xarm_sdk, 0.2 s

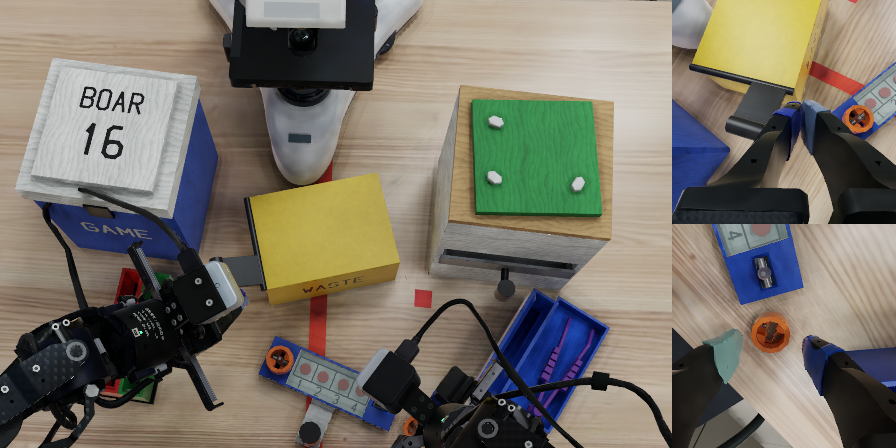R 146 -106 36, 16 22 -96, 81 -59 0, 40. L 252 77 110, 46 -61 -65, -86 -50 -13, 0. Camera 58 -25 903, 33 1 -94, 4 -100 0
right.set_servo_cartesian([146.2, -106.5, 35.9, 179.9, -15.7, 53.8])
right.set_gripper_position(344)
left.set_servo_cartesian([252.3, 76.6, 110.4, -168.8, -48.7, -68.0])
left.set_gripper_position(0)

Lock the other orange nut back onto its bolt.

right.set_servo_cartesian([146.4, -106.4, 36.0, 179.9, -15.8, 53.8])
right.set_gripper_position(341)
left.set_servo_cartesian([261.1, 84.6, 115.3, -171.3, -54.2, -58.7])
